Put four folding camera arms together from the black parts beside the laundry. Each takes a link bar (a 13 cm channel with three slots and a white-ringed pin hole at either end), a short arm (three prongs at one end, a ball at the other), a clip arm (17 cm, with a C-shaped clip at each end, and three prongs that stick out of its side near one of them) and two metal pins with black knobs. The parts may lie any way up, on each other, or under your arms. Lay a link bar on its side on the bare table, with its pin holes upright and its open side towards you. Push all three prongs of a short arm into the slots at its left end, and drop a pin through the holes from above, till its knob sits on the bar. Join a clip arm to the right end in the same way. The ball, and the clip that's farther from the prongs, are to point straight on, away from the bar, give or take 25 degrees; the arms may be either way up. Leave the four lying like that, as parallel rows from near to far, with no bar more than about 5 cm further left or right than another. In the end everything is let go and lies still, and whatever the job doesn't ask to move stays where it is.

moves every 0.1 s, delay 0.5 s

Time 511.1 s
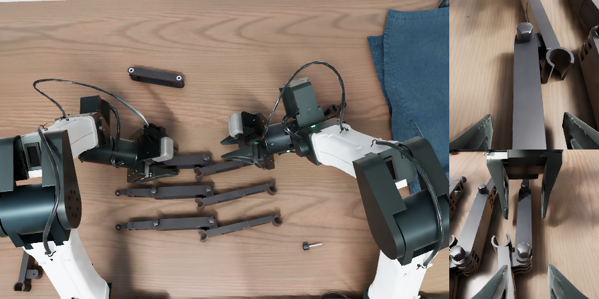C570 R495708327409542495496503600028 L467720324580560500501498400052

R470518535500505493532 L493468514508499501500
R470516537500506493514 L492466515509499501500
R470516538500507494500 L489461509506500500500
R470517538500507494500 L486458503502500500500
R470518536500507494500 L485457500502500500500
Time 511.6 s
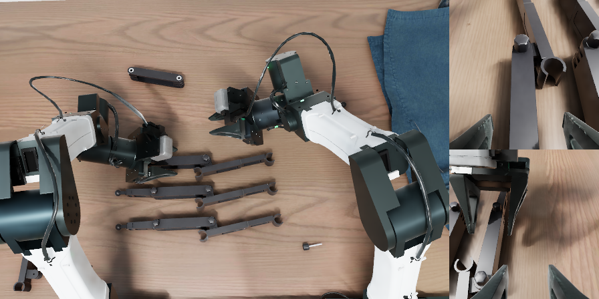C570 R488702339410544498496495600037 L467716324580560499501497400052

R470518537500507494500 L488468505506500500500
R469518536501507495500 L491480508509501501500
R471518534501507496500 L494489508507501501500
R478519524500505496500 L495490507506500501500
R481521520498506495500 L495490507506500500500
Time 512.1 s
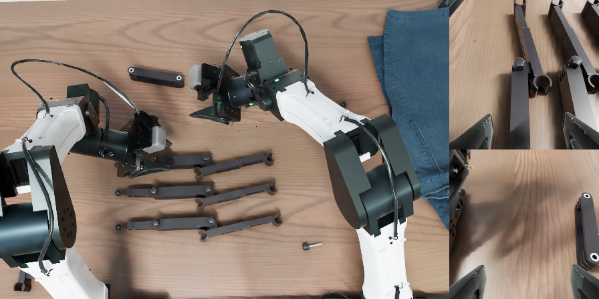C570 R479703354414550507503491600059 L465705322581559497502492400052

R483522519498506495500 L495490507505500500500
R483522518498506496500 L496491506505500500500
R485523514498505496500 L498493504504500500500
R486522511497504497500 L499496501
R487520509498503497500
